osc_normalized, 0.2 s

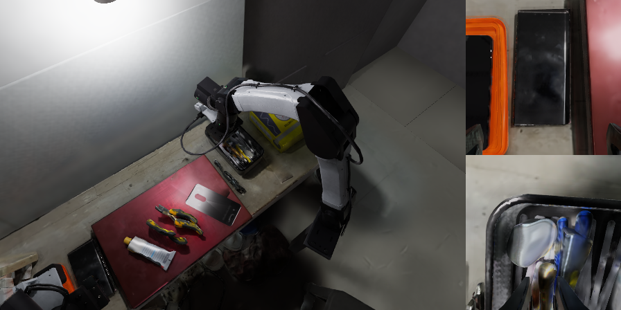R 417 -365 53, 19 -3 -98, -20 -98 -1, 19. L 441 188 119, 47 -19 -86, -38 -92 0, 85. Camera 152 3 759, 25 -41 -88, -86 -52 0

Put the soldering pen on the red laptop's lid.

[0.001, 0.000, 0.004, 0.000, 0.000, 0.000, 0.61, 0.000, 0.000, 0.000, 0.000, 0.000, 0.000, -0.73]
